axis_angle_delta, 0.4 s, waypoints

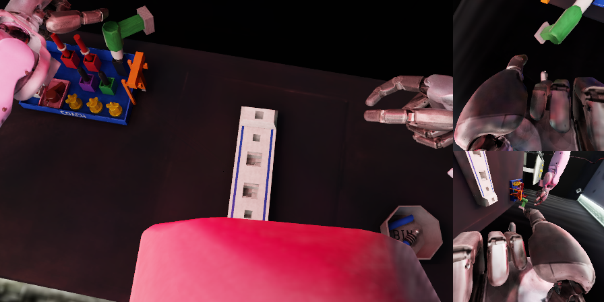R 453 -155 269, -7 87 -48, -78 25 57, 36, tips -54 -66 200, -49 -111 200, -28 -75 101, -8 -76 93, 11 -84 84. L 624 340 233, 52 -55 -66, 73 69 -1, 49, tips -54 66 197, -51 125 197, -28 79 96, -7 80 91, 13 87 82. Camera 172 37 790, 34 4 -94, 13 -99 0

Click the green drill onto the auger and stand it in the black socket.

done
